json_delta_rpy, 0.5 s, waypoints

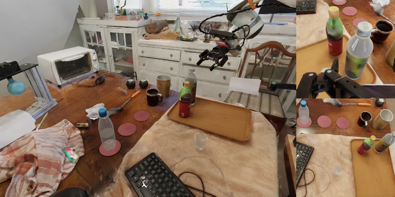R 550 -307 223, 40 72 -57, 87 -49 -1, 85. Camera 378 525 532, 45 -72 -53, -85 -52 -2

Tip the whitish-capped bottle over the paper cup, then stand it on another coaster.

{"arm": {"position": {"x": 1.7, "y": 1.0, "z": -22.0}, "rotation": {"roll": -0.1, "pitch": -0.1, "yaw": -0.2}}}
